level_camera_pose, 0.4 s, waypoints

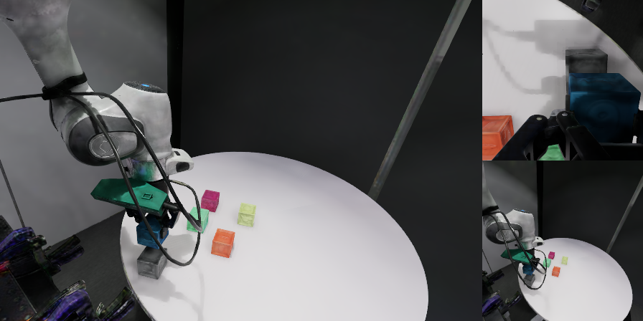R -155 453 448, 0 100 0, -97 0 22, 51. Camera 573, 6 46 88, 99 -13 0
R461613362500600500403500522051

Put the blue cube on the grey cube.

R461617359500600499403500522012
